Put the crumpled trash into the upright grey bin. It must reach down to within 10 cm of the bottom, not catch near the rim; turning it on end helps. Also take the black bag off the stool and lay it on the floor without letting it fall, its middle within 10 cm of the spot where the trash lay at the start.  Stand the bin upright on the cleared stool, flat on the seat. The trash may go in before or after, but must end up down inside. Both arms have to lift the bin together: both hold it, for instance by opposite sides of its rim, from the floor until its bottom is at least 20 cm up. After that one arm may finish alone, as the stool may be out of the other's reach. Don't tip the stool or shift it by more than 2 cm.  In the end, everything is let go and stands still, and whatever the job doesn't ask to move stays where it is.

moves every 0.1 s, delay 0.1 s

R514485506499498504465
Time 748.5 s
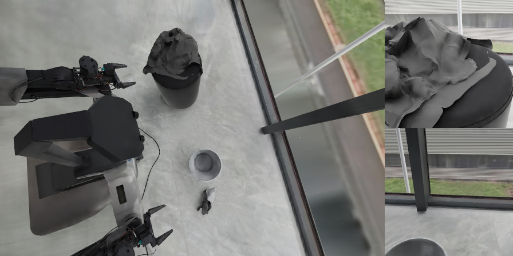C581 R475658185581550529532502405095 L420661350570555546549509414095

R528470513498497509465
R535472518498496512478
R534485518497497513500
R531494517497496512500
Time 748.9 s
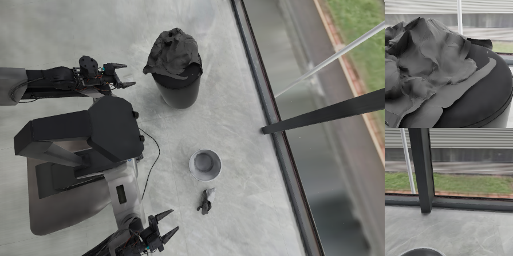C581 R484647190577555532536504407061 L420661350570555546549509414095

R533498516496498510500
R533502519496497511500
R529505527498493512500
R529510527497495511500
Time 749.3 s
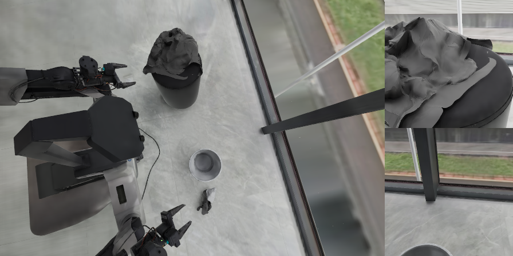C581 R498644198568566533539505408061 L420661350570555546549509414095

R529515525496496510500
R527517527496495510500
R525521526495496509500
R523524527495496509500
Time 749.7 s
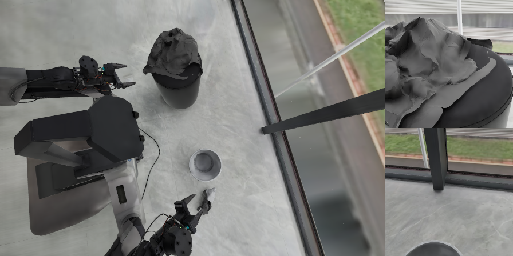C581 R508648207560573532542505409061 L420661350570555546549509414095

R521526527495495509500
R519528527496496509500
R517531526495496509500
R515532526495496508500
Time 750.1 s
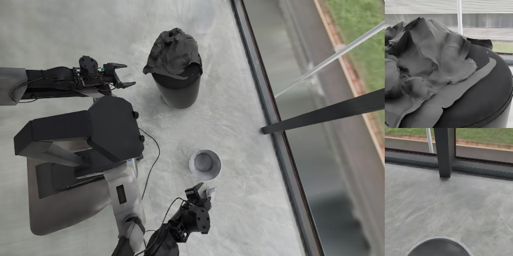C581 R515656217551580532546505411061 L420661350570555546549509414095

R512533526495496508500
R509536526495496508500
R507535525495496507500
R504537524495496507500
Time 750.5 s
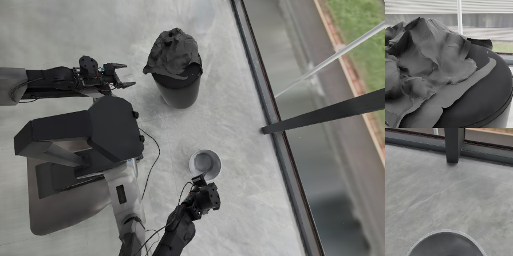C581 R519665225544585530549505413061 L420661350570555546549509414095

R503538524495496507500
R502538523495496507500
R499539522495496506500
R497540521495496506500
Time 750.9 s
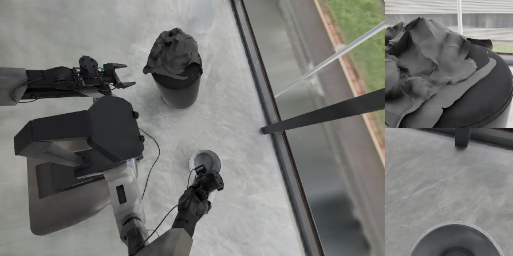C581 R521677233537589527553504415061 L420661350570555546549509414095

R495539521495496506500
R493539520495496506500
R491540519495496506500
R490540517495496506500
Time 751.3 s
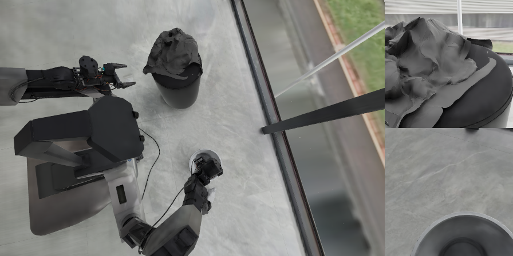C581 R519690240530592524557503418061 L420661350570555546549509414095

R489540516495496505500
R487540515495496505500
R485540515495496505500
R484540513495496505500
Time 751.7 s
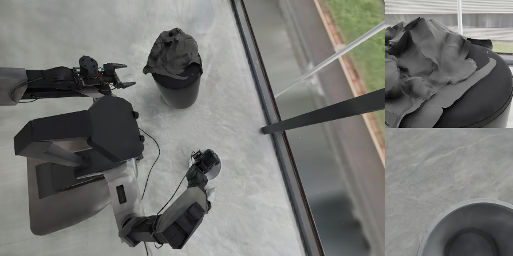C581 R516702246524595520560502420061 L420661350570555546549509414095

R482539512495496505500
R483537510495496505500
R488526507497497504500
R489522505497497503500
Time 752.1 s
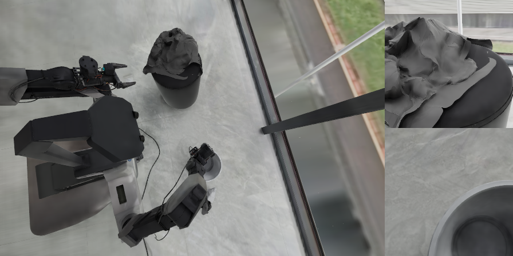C581 R510715251518597516564501423061 L420661350570555546549509414095

R490519504497498502500
R490517504498498502500
R491516503498498502500
R493514502
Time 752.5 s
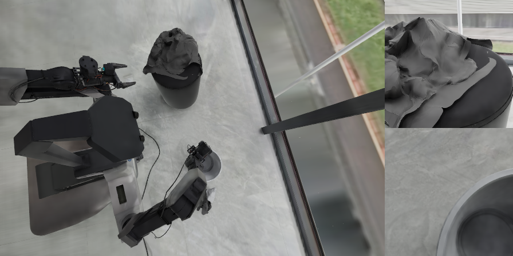C581 R507721252515598514565501424061 L420661350570555546549509414095

R494511503498499501500
R495510502
R495509502499499501500
R495509501
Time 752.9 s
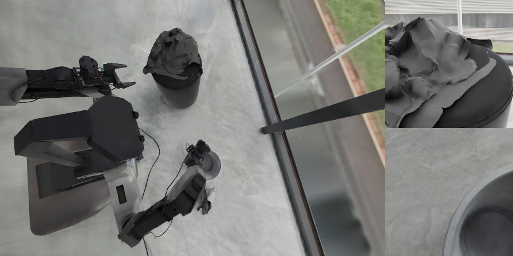C581 R505724253514598513566500425061 L420661350570555546549509414095

R496508501499499501500
R497506501
R498504501
R499502500
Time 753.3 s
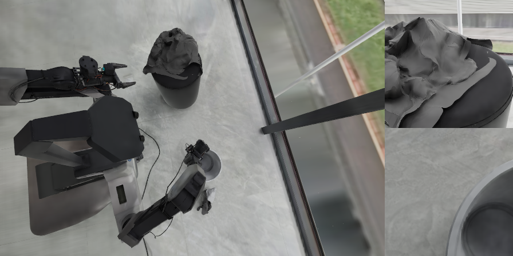C581 R504726253513598513567500425061 L420661350570555546549509414095

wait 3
R501516500
R503531500499499500500
R502539498
R500532496
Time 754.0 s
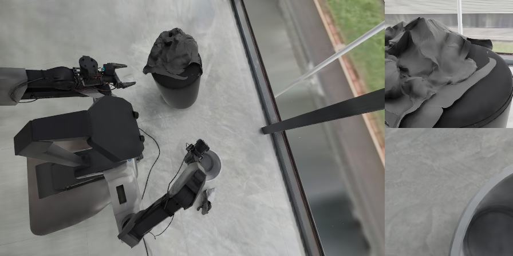C581 R505733254514598513567500426061 L420661350570555546549509414095

R499526496
R499523498
R500521498
R499519498
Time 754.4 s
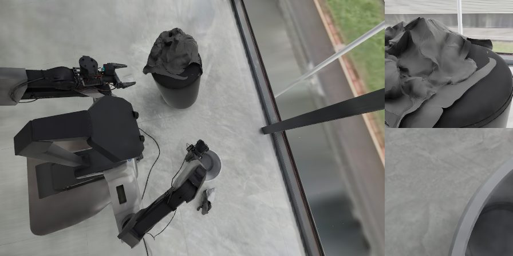C581 R505741254514598512567500426061 L420661350570555546549509414095

R500515498
R501512498
R501510499
R500510499
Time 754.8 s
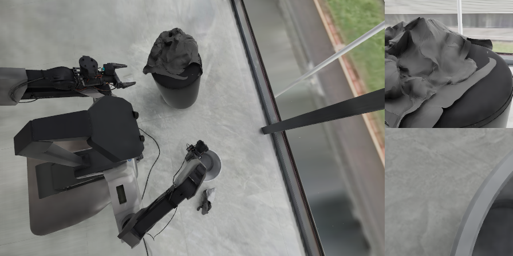C581 R505745254513598512567500426061 L420661350570555546549509414095

R500509499
R500509499
R501506499
R501503499
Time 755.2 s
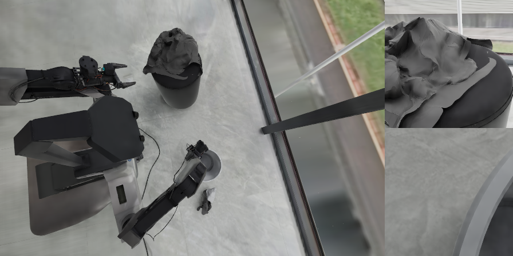C581 R505748254513598511567500426061 L420661350570555546549509414095

R501501499
R502501499
R502501499
hold
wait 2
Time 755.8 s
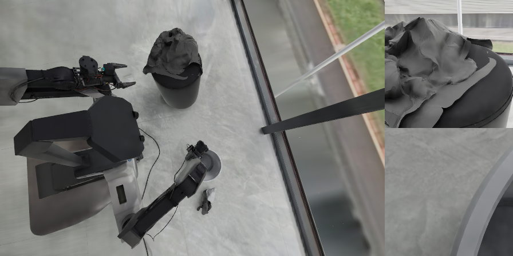C581 R505749254513598511567500426061 L420661350570555546549509414095

R500500500500500501460
R500500500500500500460
R500500500500500500460
R499500499499500500472
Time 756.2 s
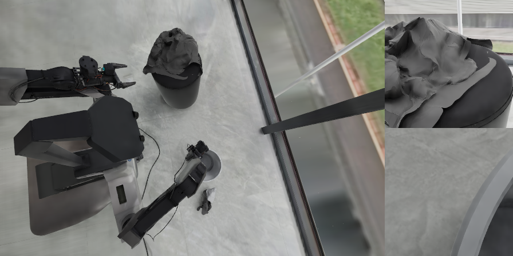C581 R506749254514598511567499426016 L420661350570555546549509414095

R499500501500500501485
R498500501501499501485
R498500501501500501485
R498500502
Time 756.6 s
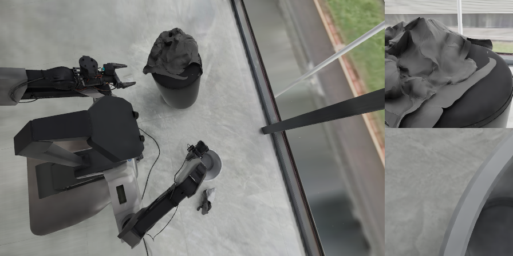C581 R506749253514598511567499426015 L420661350570555546549509414095

R498500501
R498501501
R498501501
R498500501
R498500501
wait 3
R490498511
R480495521
R472496529
R471498531
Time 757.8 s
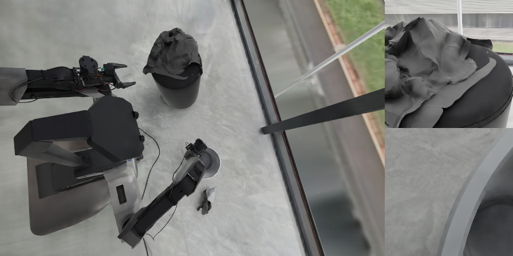C581 R502748258513598512566500425015 L420661350570555546549509414095

R482500521
R482501520
R480501523
R483500519
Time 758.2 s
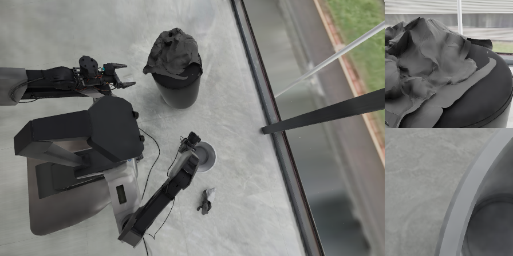C581 R494748266513598512566501425014 L420661350570555546549509414095

R482500519
R485501518
R484501519
R488501512
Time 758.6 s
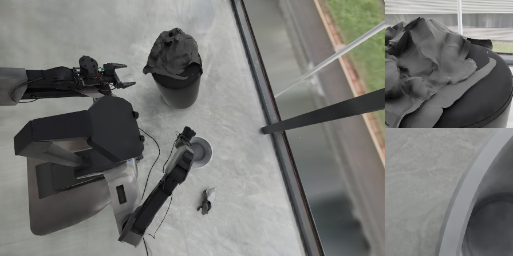C581 R487748274512599512567500425014 L420661350570555546549509414095

R491501510
R493500509
R493500510
R493500509
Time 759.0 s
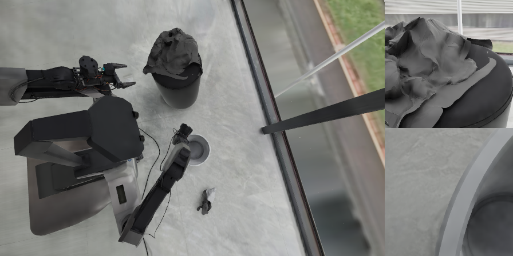C581 R484748277512599512567500426014 L420661350570555546549509414095

R495500508
R495500507
R495500507
R495500507
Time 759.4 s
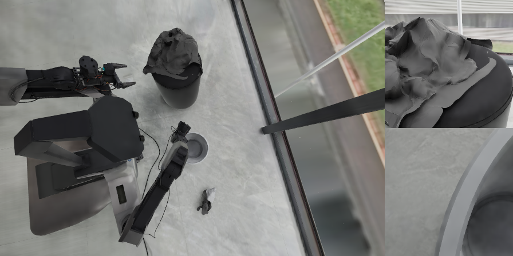C581 R481748280512599511567500426014 L420661350570555546549509414095

R497500505
R499500503
hold
hold
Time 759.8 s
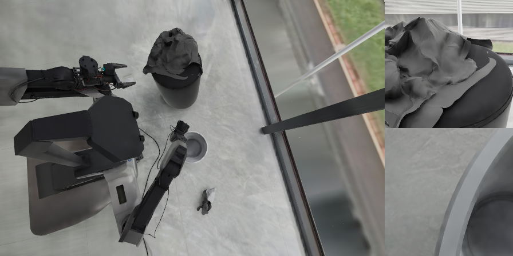C581 R480748281512599511568500426014 L420661350570555546549509414095

hold
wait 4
R501500500500500499540
R501500500500500499540
R503499498499500498540
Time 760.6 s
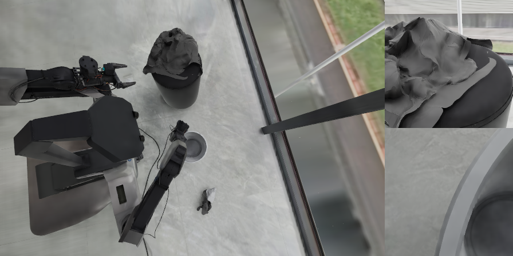C581 R479748282511599513567502426032 L420661350570555546549509414095

R505499497499500499540
R505499498499500499539
R503499498499500499525
R502500498499500499508
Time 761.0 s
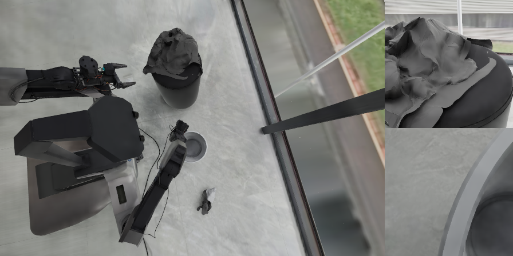C581 R479748282512598512567500426093 L420661350570555546549509414095

hold
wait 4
R501476502
R501452503
R506434505502501500500
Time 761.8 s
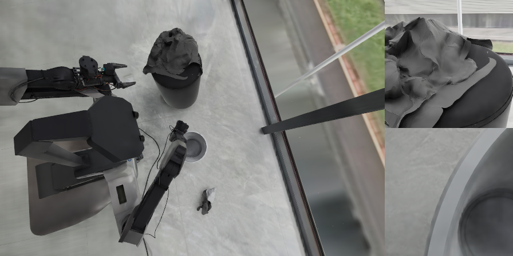C581 R479743279512599508568498426094 L420661350570555546549509414095

R509429505503502500500
R519452492501505501500
R526475482500508503500
R531491474498510504500
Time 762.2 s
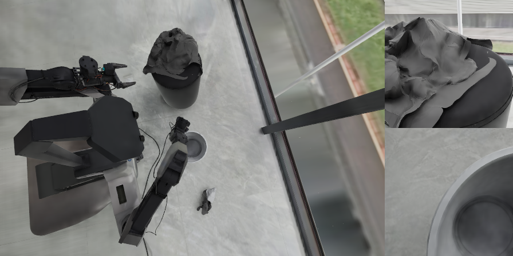C581 R483725279511599509565500424094 L420661350570555546549509414095

R521498479498507503500
R520502481499507502500
R521505478499509504500
R527507471497511504500
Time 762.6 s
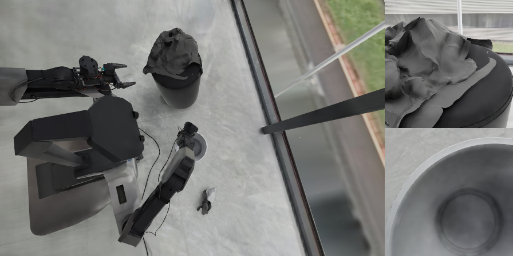C581 R490726271507600505558501418094 L420661350570555546549509414095

R522505478498508502500
R520504478498508503500
R520504475499509504500
R525505468498511504500
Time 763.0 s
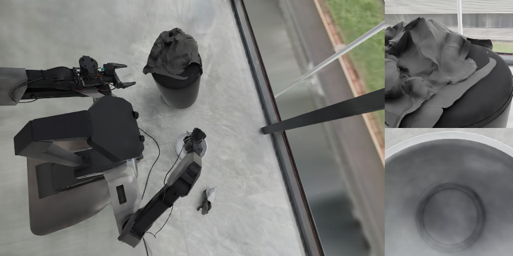C581 R498728262502600502549501413094 L420661350570555546549509414095

R520503477498508502500
R518502476498508502500
R517502473499510504500
R522502466499512504500
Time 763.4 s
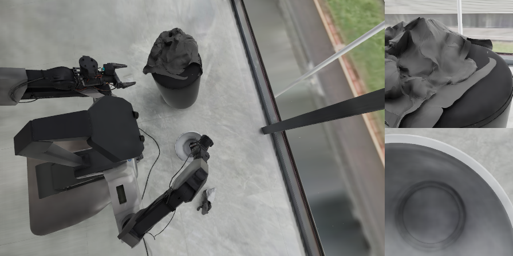C581 R506730251497600499537501407094 L420661350570555546549509414095

R518502474498509502500
R516501474498509502500
R515500472499510503500
R520500465499512503500
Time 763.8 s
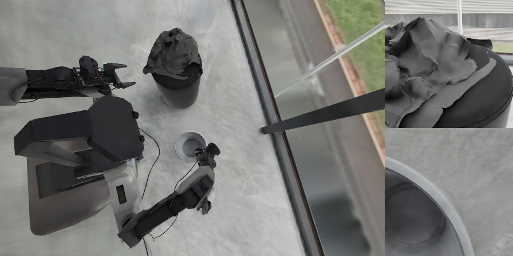C581 R512731241493600498526500403094 L420661350570555546549509414095

R515500473499509502500
R513499472499509502500
R512498470500511503500
R515497462499513504500
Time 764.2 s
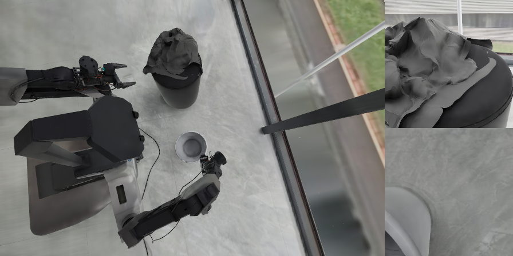C581 R517731230489599498513500401094 L420661350570555546549509414095

R513498471499510502500
R512497472499510502500
R511496470500511502500
R513495462499513502500
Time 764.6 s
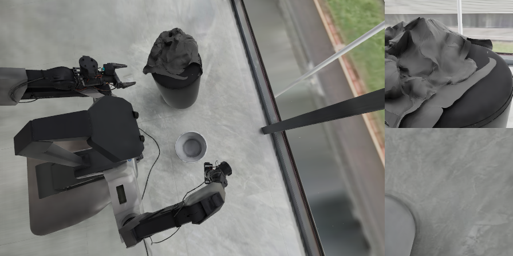C581 R520730220485599499502499400094 L420661350570555546549509414095

R511495471499510501500
R508494472500510502500
R507493469501512502500
R509492461499515502500
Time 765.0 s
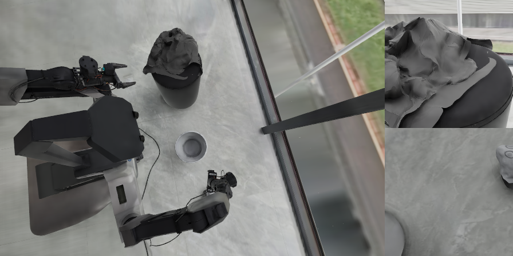C581 R524729209482598501489499401094 L420661350570555546549509414095

R507494471499510501500
R506493473500510501500
R505491470501512501500
R506489462500515501500
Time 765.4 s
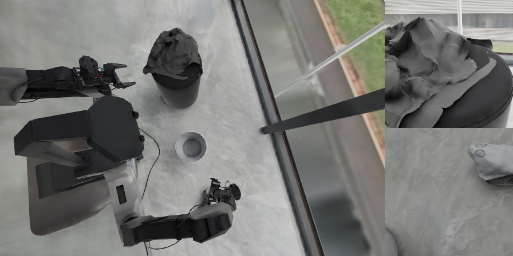C581 R526726198480598504474498403094 L420661350570555546549509414095

R506488459500516501500
R504487460500515501500
R503487461500515501500
R502486462500516501500
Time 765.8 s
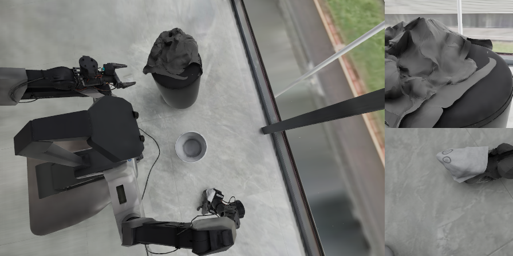C581 R528722182478597509454498411094 L420661350570555546549509414095

R501485462500516500500
R501485465500515499500
R499484465501515499500
R497482464501516499500
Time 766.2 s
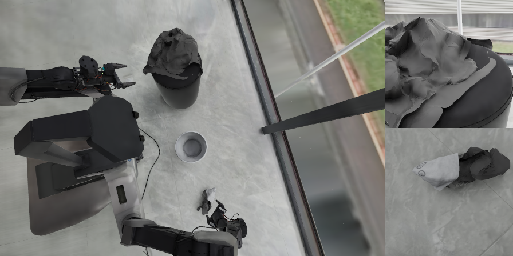C581 R528718171480597513440498420094 L420661350570555546549509414095

R497484466500515499500
R497483466500515499500
R496482466501517498500
R497485471501514498500
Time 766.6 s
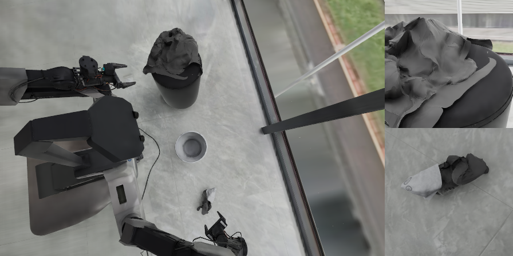C581 R527712159484597518425500433094 L420661350570555546549509414095

R497490471500516498500
R497494471501519498500
R498503471501521498500
R499512472501521498500
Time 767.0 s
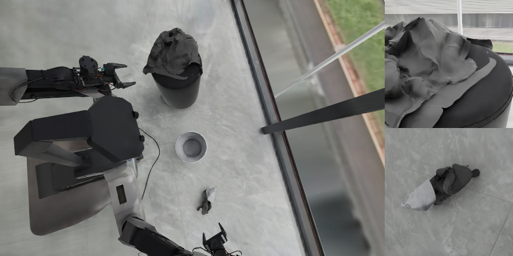C581 R526708149491597523412503452094 L420661350570555546549509414095

R499526479502521499500
R499535484503521500500
R499540491503518501500
R498542496503516501500
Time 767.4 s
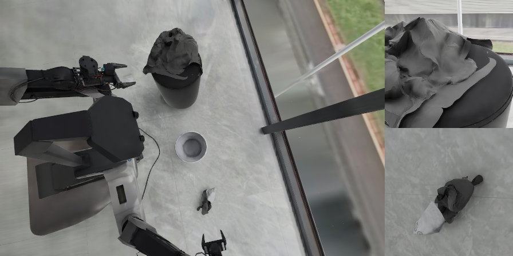C581 R528716141501597526402507480094 L420661350570555546549509414095

R498537499503513501500
R496538503504512502500
R497540504504514502500
R495536505504512502500
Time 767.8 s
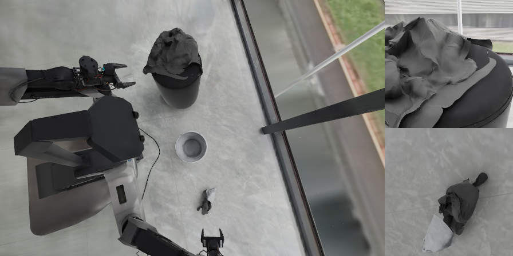C581 R528729139507596528400507500094 L420661350570555546549509414095

R492536506505512502500
R493534506505512502500
R492533506504511502500
R493522506503506502500
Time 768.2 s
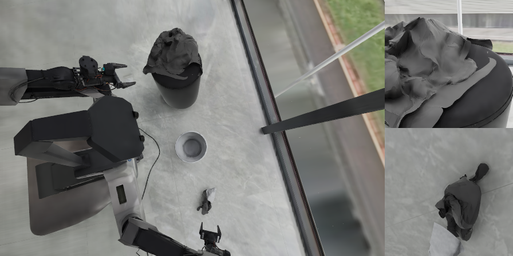C581 R527743140511594531402505520094 L420661350570555546549509414095

R493518506503505502500
R496516505503506501500
R496515505503505500500
R494514505503504501500
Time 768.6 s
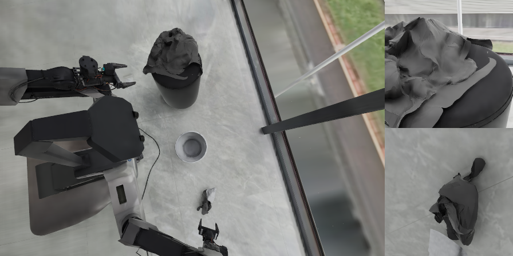C581 R526748141512594533404503528094 L420661350570555546549509414095

R495512505502504501500
R496510505502504501500
R496509505502503501500
R497509504502503501500
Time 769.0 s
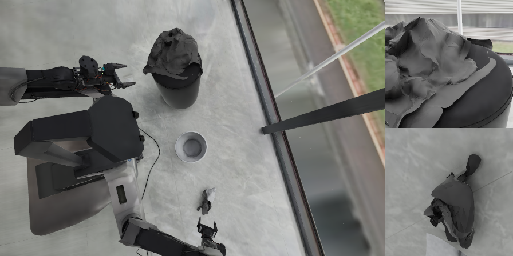C581 R525751142513593534405502532094 L420661350570555546549509414095

R497509504502503501500
R498506504
R499504503
R500502503
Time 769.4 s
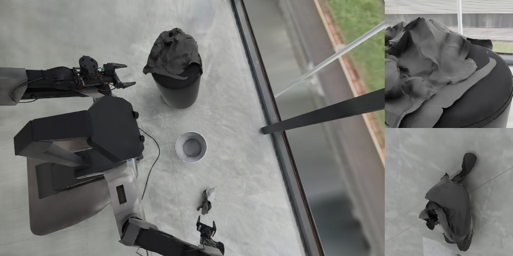C581 R524753142513593534406500535094 L420661350570555546549509414095

R501501502
R501501502
R500501503
R500501502
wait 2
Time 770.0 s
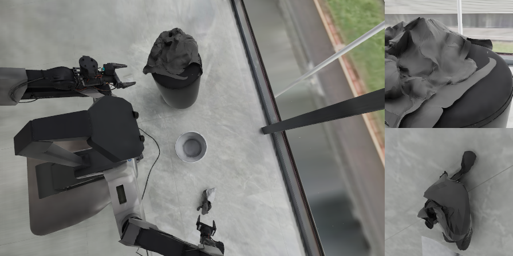C581 R524754143513593535406500535094 L420661350570555546549509414095

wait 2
R500514498499499500500
R499529496498498500500
R497540495498497501500
R494530497
R494531499
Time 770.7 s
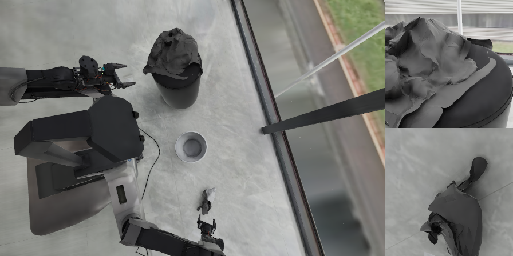C581 R525763142514593534406502533094 L420661350570555546549509414095

R495533499499499502500
R498534499
R494527501
R493522501
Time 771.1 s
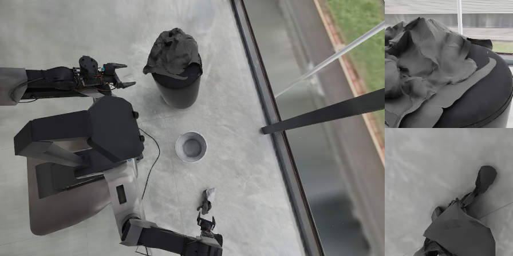C581 R525774141512593533405501531094 L420661350570555546549509414095

R496519501
R498517501
R498515502
R497513501
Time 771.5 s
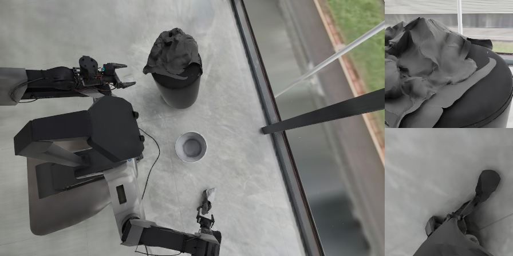C581 R525780142512593533405501532094 L420661350570555546549509414095

R498511501
R498510501
R498509501
R498509501
